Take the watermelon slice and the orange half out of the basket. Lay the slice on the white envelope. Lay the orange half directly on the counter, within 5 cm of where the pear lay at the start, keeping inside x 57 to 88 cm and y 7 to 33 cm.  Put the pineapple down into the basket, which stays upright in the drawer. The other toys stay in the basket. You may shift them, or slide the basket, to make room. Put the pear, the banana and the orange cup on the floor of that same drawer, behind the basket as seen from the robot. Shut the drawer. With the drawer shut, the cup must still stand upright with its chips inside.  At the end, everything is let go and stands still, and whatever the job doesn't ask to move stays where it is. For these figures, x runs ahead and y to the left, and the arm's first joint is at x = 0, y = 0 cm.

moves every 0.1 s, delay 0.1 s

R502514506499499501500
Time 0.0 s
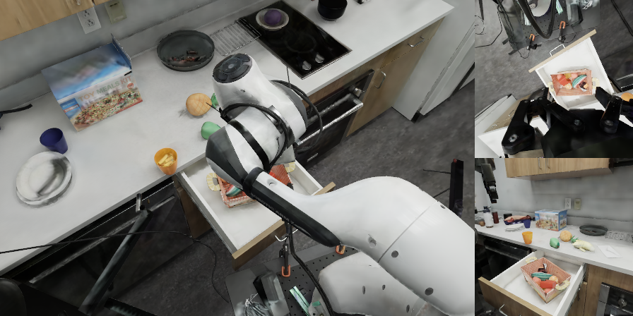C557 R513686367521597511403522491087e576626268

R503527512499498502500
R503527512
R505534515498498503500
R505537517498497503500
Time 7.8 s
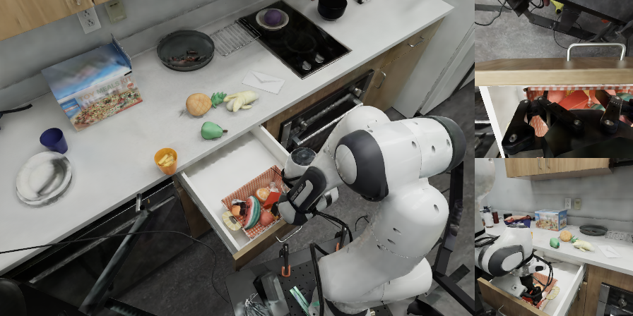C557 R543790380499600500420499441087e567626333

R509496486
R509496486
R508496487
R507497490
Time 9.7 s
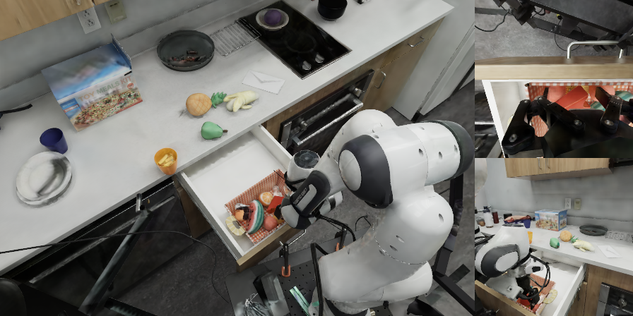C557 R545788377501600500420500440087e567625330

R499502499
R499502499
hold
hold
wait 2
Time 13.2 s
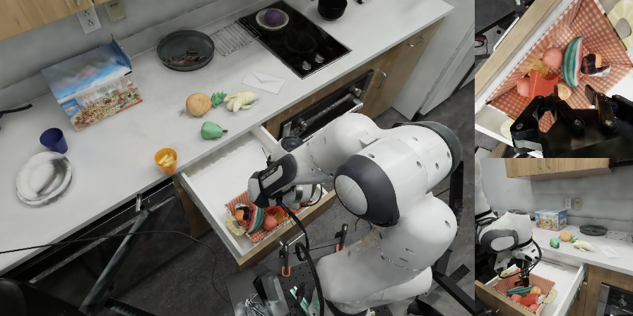C557 R522779384486599501402486514055e562623324

hold
hold
R495509494500501500500
R488517486
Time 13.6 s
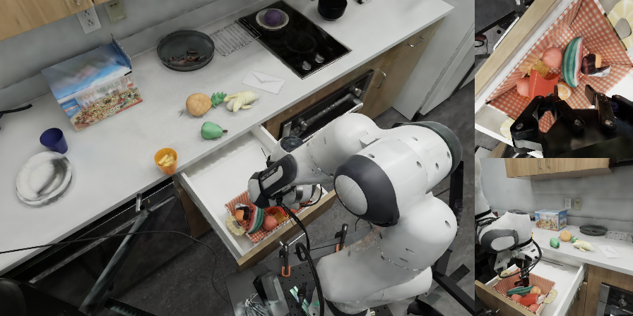C557 R522779384487599502402486514055e562623324

R487528485
R489536486
R495530491
R499528495
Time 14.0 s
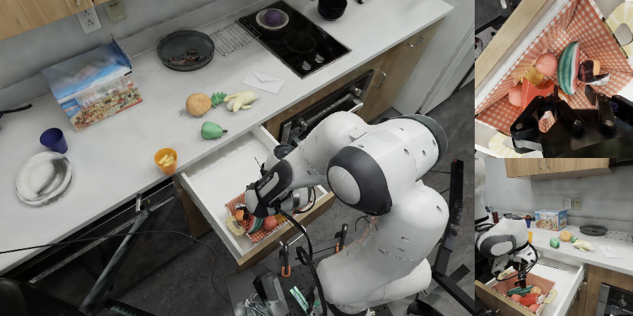C557 R518785381486599502402486514055e560626330

R500524499
R498522502
R497520503
R497518502
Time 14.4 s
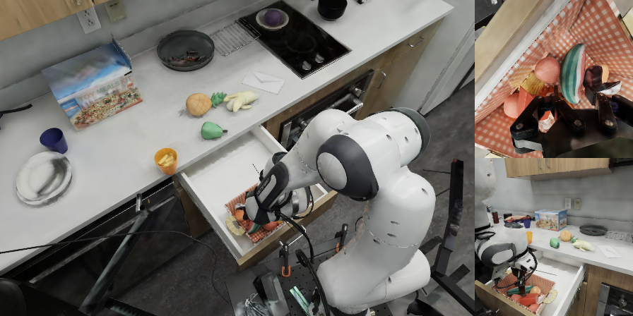C557 R517792380487599502402486515055e558630338

R498513502
R499511502
R499510502
R499510501
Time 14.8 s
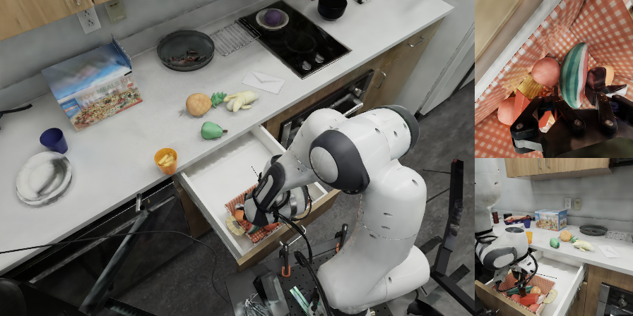C557 R517796380486599501402486515055e556633343

R499511501
R499512501
R499509500
R499507500
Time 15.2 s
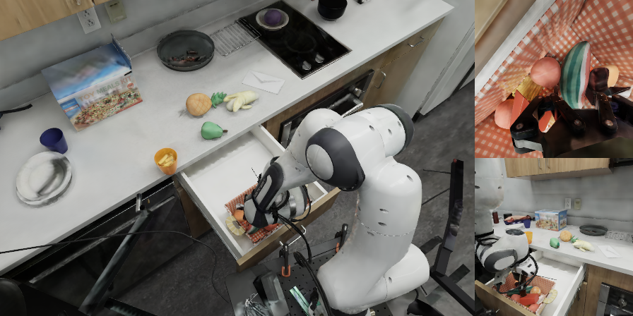C557 R517798380486599502402486515055e555635345

R499504500500500500460
R499503500500500500460
R499502499500500500460
R501503498500500500460
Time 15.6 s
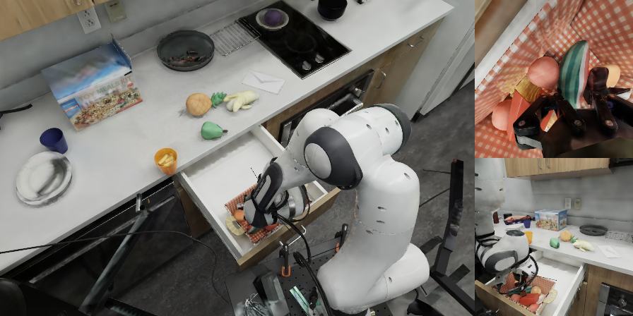C557 R516799381486599502402486515044e554636346

R501502498500500500460
R501502498500500500460
R501501498
R501501498
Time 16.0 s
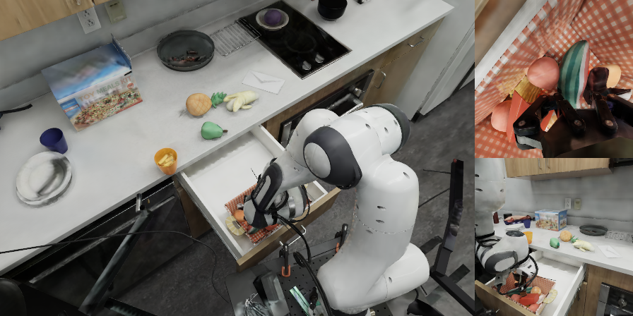C557 R516800381486599502402486515044e553636346

R501501498
R501501498
R501501498
R501501498
R501501498
R501501498
R501501498
R501501498
R501501498
R501501498
R505494498498500491490
R509487497497500483490
R511477497496500480490e464480442
R512468496495501480490e478477441
R511451496496501486490e508469441
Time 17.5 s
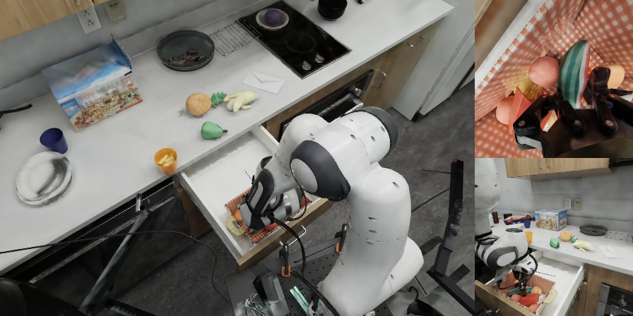C557 R518799381497600501401497514044e547634339

R507436497498502492490
R506426496498502498490
R507421494
R509417498500496502490
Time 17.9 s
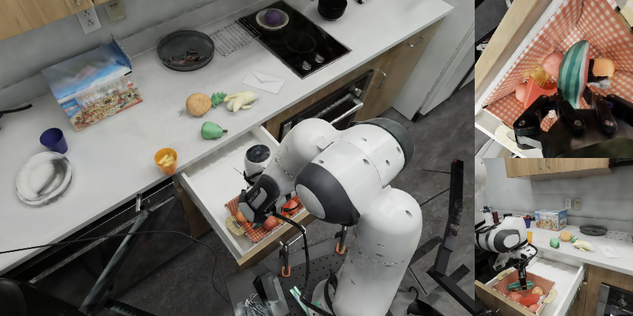C557 R519785382509600500401509514044e549627325

R511415501503489502490
R510424519505484502490
R510434534507480502490
R510454543506481501490
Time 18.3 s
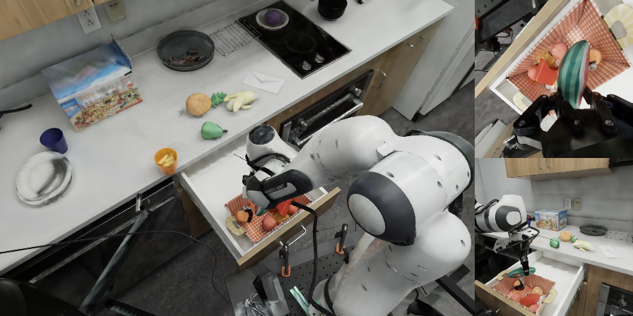C557 R521765387508599506400508504044e566621315

R509469548505483500490
R507480549504485499490
R505488539502488498490
R503491542503488498490
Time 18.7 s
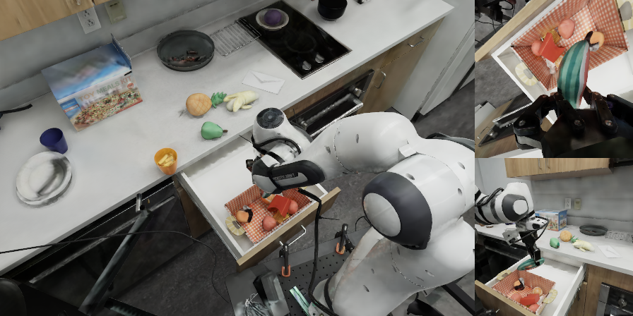C557 R522756400506599513401507490044e570620314

R501493546503488499490
R500493552504487500490
R500493543503490500490
R499493545503490500490
